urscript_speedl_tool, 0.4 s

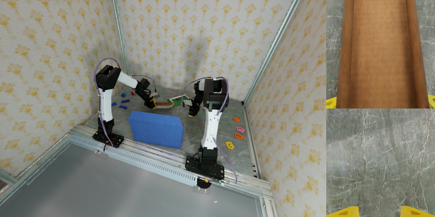R 200 640 717, -26 97 4, 19 1 98, 31. L -68 651 831, 64 77 0, 10 -9 -99, 53. Camera 710, 0 64 77, 100 0 0

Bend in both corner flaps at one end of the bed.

speedl(in_tool([0.000, 0.000, 0.000, 0.00, 0.00, 0.00]), a=5) # right
rq_move(170) # right
speedl(in_tool([0.044, 0.095, 0.089, -0.21, -0.01, 0.20]), a=5) # left
rq_move(140) # left
